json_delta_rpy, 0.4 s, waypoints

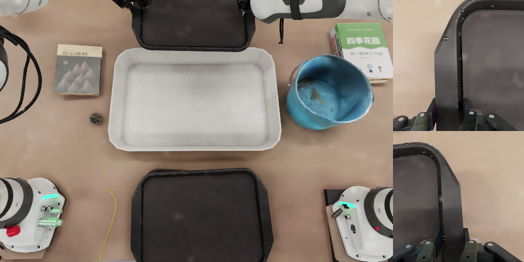R 665 -173 126, 25 10 -96, -1 -99 -11, 34. L 653 224 140, 17 0 -99, 4 -100 1, 37. Camera 1 3 860, 28 1 -96, 2 -100 0

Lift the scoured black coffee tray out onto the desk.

{"right": {"position": {"x": 66.7, "y": 1.6, "z": -13.5}, "rotation": {"roll": -0.3, "pitch": 0.6, "yaw": 2.0}, "grip": 0.00}, "left": {"position": {"x": 67.8, "y": -0.1, "z": -33.6}, "rotation": {"roll": 0.6, "pitch": 2.2, "yaw": -1.5}, "grip": 0.00}}
